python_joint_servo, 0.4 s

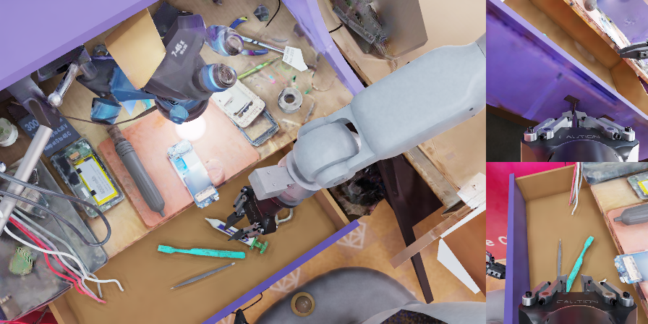R joints 30 55 -92 111 80 -24 -3, 346 72 14, 3 59 -81, 97 -20 -11, 22. L joints 118 -62 -22 -115 -55 -5 11, 212 139 -78, 78 -42 -46, -1 -74 67, 6. Camera 226 121 1025, 21 -14 -97, -55 -83 0
right.servo_j([0.524, 0.956, -1.600, 1.938, 1.399, -0.415, -0.050])
right.gripper.move(0.022)
left.servo_j([2.068, -1.082, -0.393, -2.001, -0.966, -0.087, 0.200])
left.gripper.move(0.006)

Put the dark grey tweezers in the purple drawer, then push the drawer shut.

right.servo_j([0.556, 0.921, -1.605, 1.958, 1.396, -0.425, -0.078])
left.gripper.move(0.000)
